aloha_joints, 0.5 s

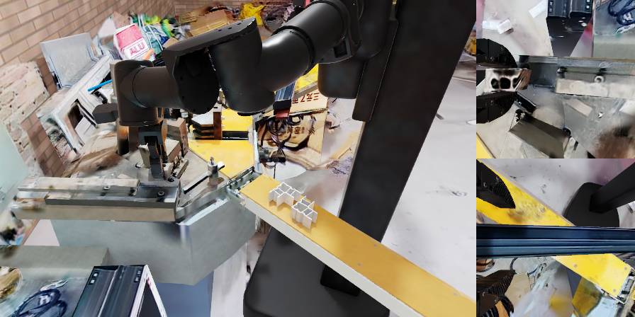R joints -77 -97 101 -61 -21 -49 78, 227 -613 144, -6 32 -94, 99 12 -2, 95. L joints 105 101 92 -98 157 44 67, 364 394 97, -1 0 -100, 40 -92 -1, 34. Camera -61 952 643, 28 -75 -60, -94 -35 1
[1.827, 1.768, 1.598, -1.711, 2.740, 0.769, 1.175, 0.32, -1.337, -1.695, 1.754, -1.062, -0.359, -0.861, 1.358, 0.91]

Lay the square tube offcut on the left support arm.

[1.803, 1.714, 1.610, -1.787, 2.753, 0.804, 1.198, 0.17, -1.337, -1.695, 1.754, -1.062, -0.359, -0.861, 1.358, 0.90]
